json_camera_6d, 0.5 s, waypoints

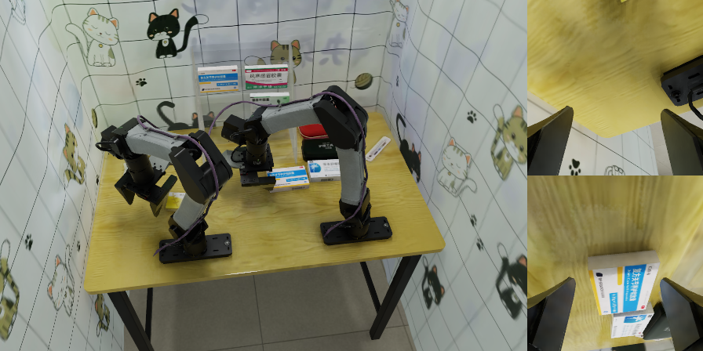R 8 1 1367, -5 57 82, -14 -82 56, 86. L -330 82 1222, 4 61 79, 88 36 -32, 87. Camera 1069, 0 -67 -74
{"right": {"position": [0.008, 0.001, 1.367], "rotation": [-0.989, 0.090, -0.120, -0.142, -0.818, 0.557], "gripper": 0.086}, "left": {"position": [-0.330, 0.082, 1.222], "rotation": [0.478, -0.707, 0.521, 0.878, 0.357, -0.320], "gripper": 0.087}}

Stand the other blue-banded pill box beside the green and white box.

{"right": {"position": [0.012, 0.007, 1.386], "rotation": [-0.988, 0.112, -0.103, -0.151, -0.808, 0.570], "gripper": 0.087}, "left": {"position": [-0.330, 0.082, 1.222], "rotation": [0.479, -0.705, 0.523, 0.877, 0.358, -0.321], "gripper": 0.087}}
